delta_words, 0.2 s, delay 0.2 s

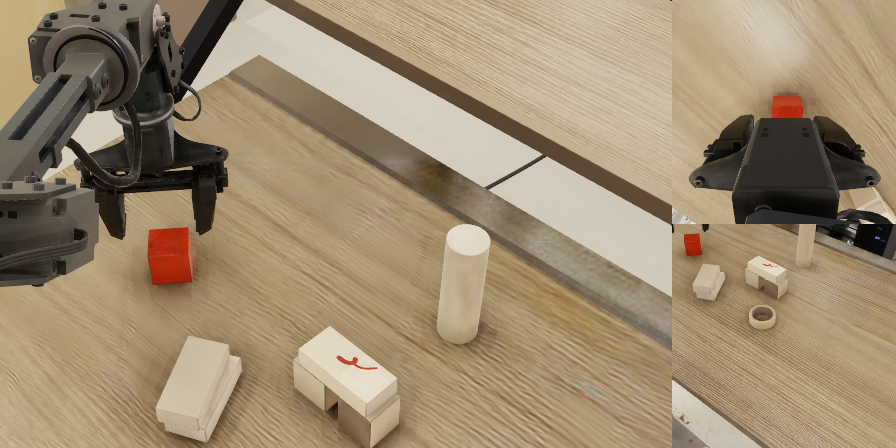R -125 519 536, 0 100 0, 99 0 10, 50. Camera 576, 0 70 71, 100 0 0

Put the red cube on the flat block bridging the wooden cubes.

R right 2 down 30 tipaway 0 open 1
